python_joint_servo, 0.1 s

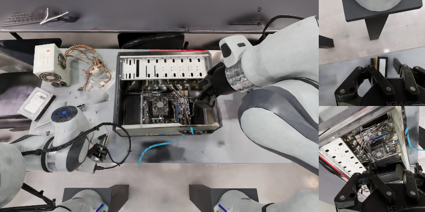R joints 51 -34 -31 -151 -2 137 -44, 396 -112 294, 15 34 -93, -92 40 -1, 61. L joints 9 -8 -18 -176 -7 150 8, 199 286 19, -31 2 -95, 17 99 -4, 50. Camera 169 20 797, 33 -1 -94, 1 -100 1
right.servo_j([0.890, -0.594, -0.533, -2.636, -0.029, 2.393, -0.767])
right.gripper.move(0.061)
left.servo_j([0.158, -0.143, -0.316, -3.067, -0.127, 2.618, 0.133])
left.gripper.move(0.050)

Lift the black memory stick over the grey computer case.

right.gripper.move(0.060)
left.servo_j([0.173, -0.112, -0.328, -3.061, -0.120, 2.630, 0.121])
